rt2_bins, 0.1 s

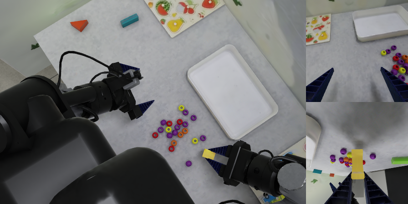R 290 -54 77, -30 55 -78, -81 -58 -10, 24. L 244 223 96, 80 -11 -59, -17 -99 -4, 103. Camera 133 14 1114, 10 15 -98, 83 -56 0

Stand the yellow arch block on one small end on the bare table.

0 128 127 125 129 137 121 229 128 128 128 128 128 128 0
